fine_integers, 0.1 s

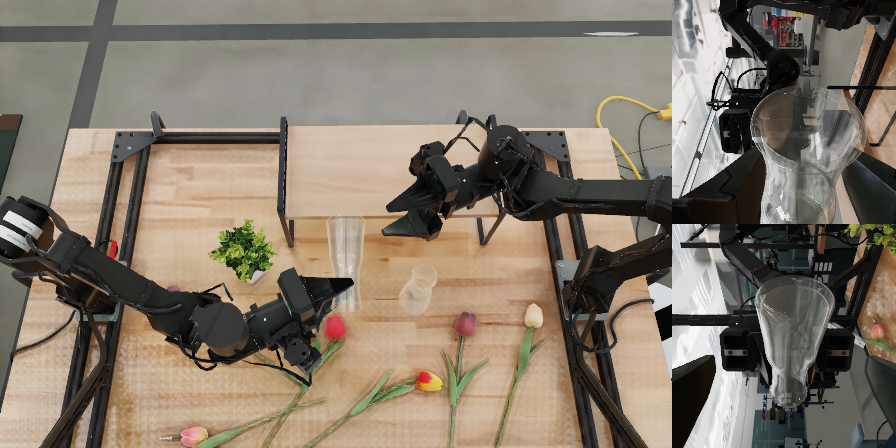R 49 -76 266, -42 91 -1, 1 0 -100, 81. L -58 -2 262, 43 -90 -2, -2 1 -100, 39. Camera -300 10 1014, 42 0 -91, 0 -100 0
4894,-7610,26618,-15480,-3443,3360,8140,-5848,-229,26231,-4635,19931,-19639,3876

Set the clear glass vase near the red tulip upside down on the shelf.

4900,-7615,26606,-15482,-3441,3361,8140,-5936,-124,26462,-4369,19804,-19746,0
